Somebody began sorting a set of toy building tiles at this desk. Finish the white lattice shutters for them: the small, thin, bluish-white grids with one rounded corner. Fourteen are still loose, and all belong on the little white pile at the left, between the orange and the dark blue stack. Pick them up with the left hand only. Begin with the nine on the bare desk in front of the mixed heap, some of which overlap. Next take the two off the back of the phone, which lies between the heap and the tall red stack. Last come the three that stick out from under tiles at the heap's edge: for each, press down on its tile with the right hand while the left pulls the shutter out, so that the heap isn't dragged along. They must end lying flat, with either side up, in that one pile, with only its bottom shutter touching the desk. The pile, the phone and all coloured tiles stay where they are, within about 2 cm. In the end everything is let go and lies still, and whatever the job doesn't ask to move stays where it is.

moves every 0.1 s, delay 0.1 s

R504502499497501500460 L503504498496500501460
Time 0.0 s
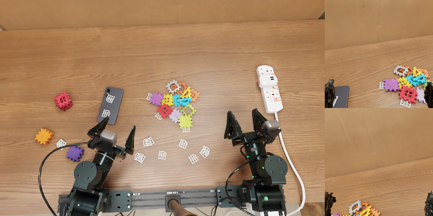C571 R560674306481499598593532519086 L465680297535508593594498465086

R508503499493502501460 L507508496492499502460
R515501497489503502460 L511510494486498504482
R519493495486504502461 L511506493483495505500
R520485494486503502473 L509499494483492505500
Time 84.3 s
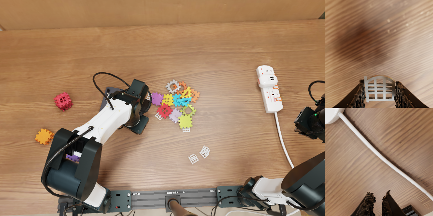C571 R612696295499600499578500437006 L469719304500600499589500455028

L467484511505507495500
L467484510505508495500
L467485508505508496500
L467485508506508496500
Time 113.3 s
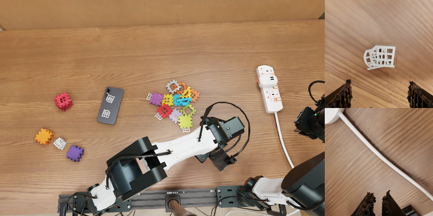C571 R612696295499600499578500437006 L535718284504600501427504431054

L516510495499504500500
L516511496500503500500
L514512496
L511512496
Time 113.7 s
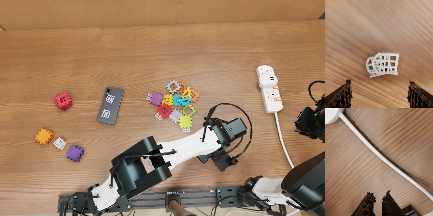C571 R612696295499600499578500437006 L537720284503600501426503433054

L511510497
L510509497
L509508497
L509508497
L509508497
L509508497
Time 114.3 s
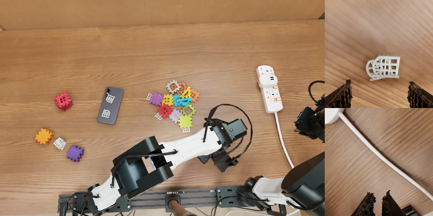C571 R612696295499600499578500437006 L537721284503600501426503433054

L508506498
L506502500
L504499501
L502499500
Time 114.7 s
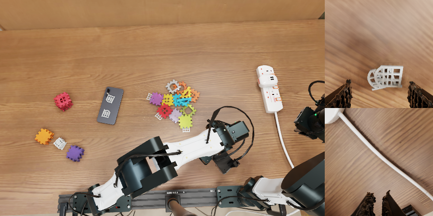C571 R612696295499600499578500437006 L539723283503600501425502434054

hold
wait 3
L499504500499500500500
L499507499499501501500
L497510498
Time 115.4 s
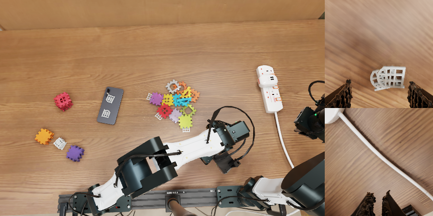C571 R612696295499600499578500437006 L540723283503600501425503434054

L495511497498501503500
L495509497498501502500
L494510496498501503500
L494510496498501503500
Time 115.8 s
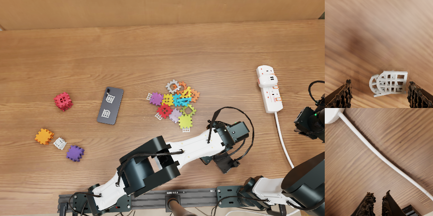C571 R612696295499600499578500437006 L540725283502600501425502434054

L494509496498501503500
L494507497498501502500
L495504497
L496503497
